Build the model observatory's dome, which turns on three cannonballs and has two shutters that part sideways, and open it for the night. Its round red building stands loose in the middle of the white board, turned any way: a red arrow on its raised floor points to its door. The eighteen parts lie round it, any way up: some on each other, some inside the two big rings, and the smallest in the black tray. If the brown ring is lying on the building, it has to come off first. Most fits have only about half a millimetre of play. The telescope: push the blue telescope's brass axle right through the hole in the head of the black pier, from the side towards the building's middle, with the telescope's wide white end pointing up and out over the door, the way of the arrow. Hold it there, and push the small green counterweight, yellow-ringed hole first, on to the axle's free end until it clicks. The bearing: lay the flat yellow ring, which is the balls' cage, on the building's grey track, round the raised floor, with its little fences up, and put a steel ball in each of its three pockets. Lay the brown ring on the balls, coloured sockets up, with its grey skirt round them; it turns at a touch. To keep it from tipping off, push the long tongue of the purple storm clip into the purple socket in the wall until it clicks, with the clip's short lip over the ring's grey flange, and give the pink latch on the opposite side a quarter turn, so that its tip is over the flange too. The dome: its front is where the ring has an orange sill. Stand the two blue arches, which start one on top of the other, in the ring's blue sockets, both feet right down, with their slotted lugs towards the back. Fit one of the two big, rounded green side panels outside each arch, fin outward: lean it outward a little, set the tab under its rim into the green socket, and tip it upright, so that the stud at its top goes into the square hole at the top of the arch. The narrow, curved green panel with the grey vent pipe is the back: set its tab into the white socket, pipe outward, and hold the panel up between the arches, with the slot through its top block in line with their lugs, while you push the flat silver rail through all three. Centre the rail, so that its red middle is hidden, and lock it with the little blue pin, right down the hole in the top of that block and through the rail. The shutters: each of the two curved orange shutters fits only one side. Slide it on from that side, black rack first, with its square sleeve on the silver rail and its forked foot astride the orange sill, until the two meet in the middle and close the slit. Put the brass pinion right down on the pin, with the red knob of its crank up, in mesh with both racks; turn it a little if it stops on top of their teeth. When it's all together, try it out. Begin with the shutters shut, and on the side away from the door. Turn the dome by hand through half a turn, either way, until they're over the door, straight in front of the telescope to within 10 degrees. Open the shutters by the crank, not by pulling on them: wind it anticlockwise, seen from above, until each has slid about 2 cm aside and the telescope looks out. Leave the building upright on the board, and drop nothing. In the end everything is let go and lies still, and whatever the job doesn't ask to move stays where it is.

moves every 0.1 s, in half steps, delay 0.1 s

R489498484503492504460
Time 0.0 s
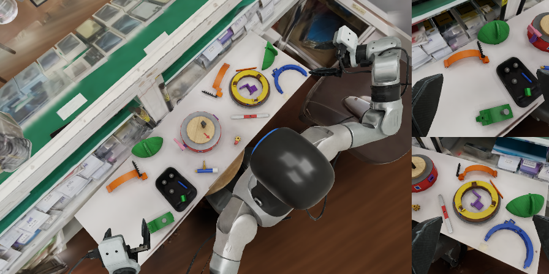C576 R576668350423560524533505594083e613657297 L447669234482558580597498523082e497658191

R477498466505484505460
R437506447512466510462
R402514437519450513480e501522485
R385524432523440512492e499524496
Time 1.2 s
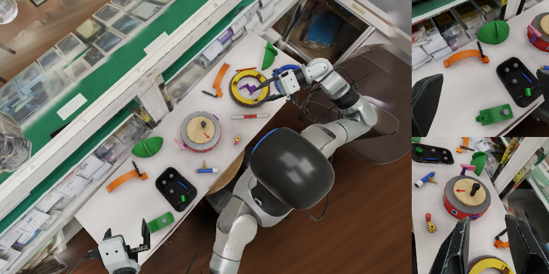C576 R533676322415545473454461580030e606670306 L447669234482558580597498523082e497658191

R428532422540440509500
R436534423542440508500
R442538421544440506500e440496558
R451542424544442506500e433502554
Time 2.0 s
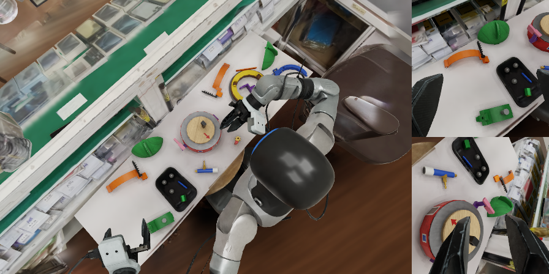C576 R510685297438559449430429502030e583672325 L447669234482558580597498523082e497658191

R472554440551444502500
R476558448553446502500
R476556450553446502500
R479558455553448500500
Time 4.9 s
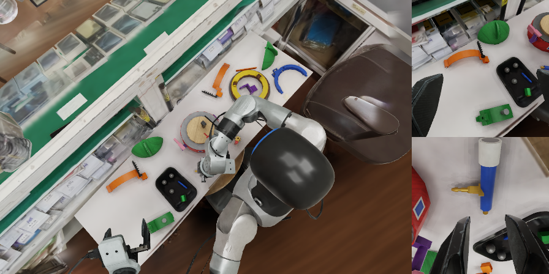C576 R493723273477597500504501400030e527668311 L447669234482558580597498523082e497658191

R495520505
R496518503
R496518503
R496518503
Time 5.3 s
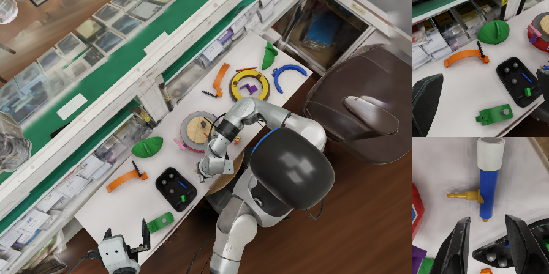C576 R493726273476597500504501400030e527670310 L447669234482558580597498523082e497658191

R498512502
R498512502
R498514500
R498516502
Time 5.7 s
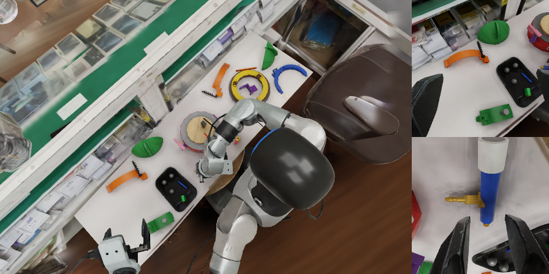C576 R492728273476597500504501400030e527671309 L447669234482558580597498523082e497658191

R498516502
R498512502
R500508502
R500504502
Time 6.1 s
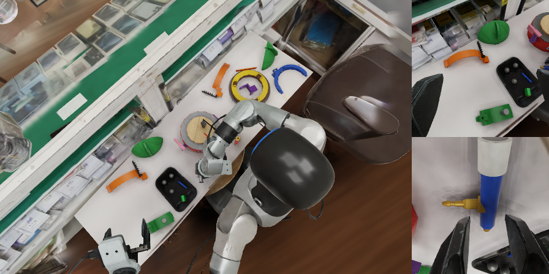C576 R491730273476597500504501400030e526672309 L447669234482558580597498523082e497658191

R502504500
hold
hold
hold
hold
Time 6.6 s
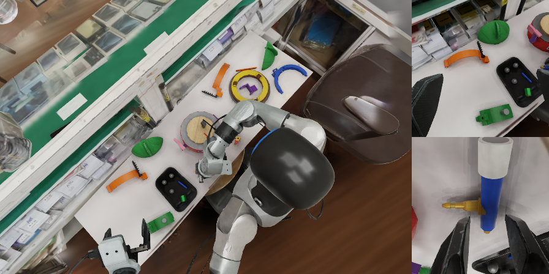C576 R492731273476597500504501400030e526672309 L447669234482558580597498523082e497658191

R500500500498502500470
R500500500498502500470
R500500500500500502484
R500500500500500502487
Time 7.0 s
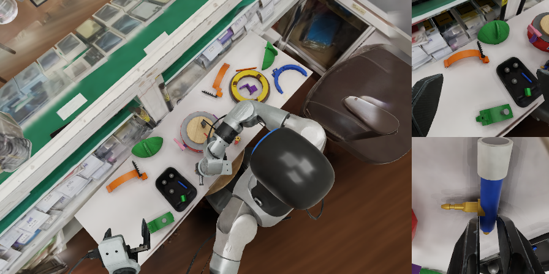C576 R492731273476597500503501400014e527672309 L447669234482558580597498523082e497658191

R500500500500500500487
R500500500500500500487
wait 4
R500484502
R500470502
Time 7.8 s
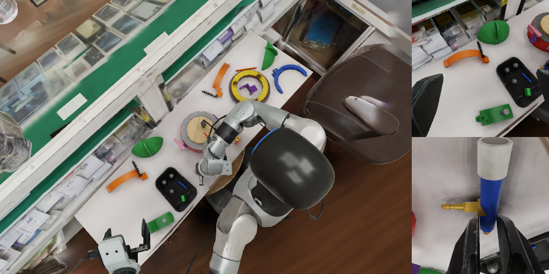C576 R492731273476597500504501400014e527672309 L447669234482558580597498523082e497658191

R502458498
R503454493
R501468496
R501484496
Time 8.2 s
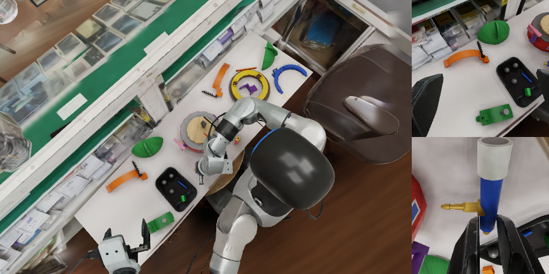C576 R492725274476597500503501400014e526669310 L447669234482558580597498523082e497658191

R501494496
R500496498
R500496498
R500496498
R500496498
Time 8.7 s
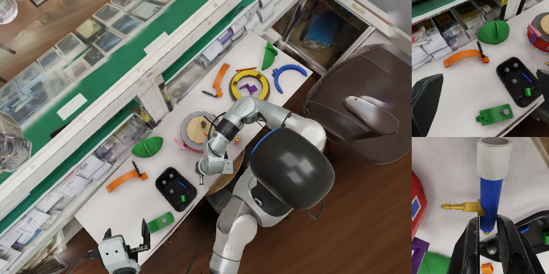C576 R492724273476597500504501400014e526669310 L447669234482558580597498523082e497658191

hold
hold
hold
hold
R494480511492508502490 L507498517502506512460
